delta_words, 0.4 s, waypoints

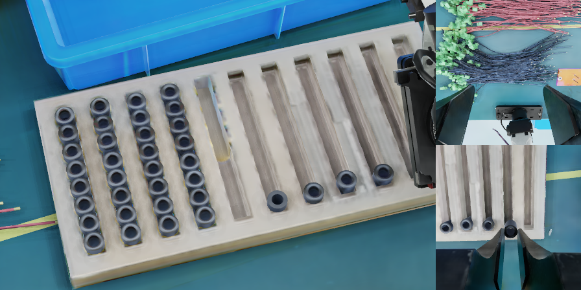R 179 749 419, -13 77 63, 98 -1 22, 16. L -414 504 213, -15 87 48, 95 0 31, 87. Camera 821, 1 87 49, 100 -1 0

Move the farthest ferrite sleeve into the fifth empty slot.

R left 3 down 3 away 1 tipaway 1 ccw 2 tipleft 2 close 15 L right 0
